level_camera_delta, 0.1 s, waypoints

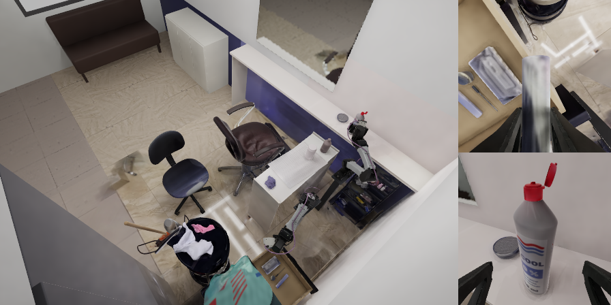R 1047 1526 1335, 45 15 88, 89 1 -45, 88. L 311 1806 458, -24 97 -3, -1 3 100, 26. Camera 2139, 0 82 57, 100 0 0

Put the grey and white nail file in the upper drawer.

R500501500500501500501 L500505439497479509474
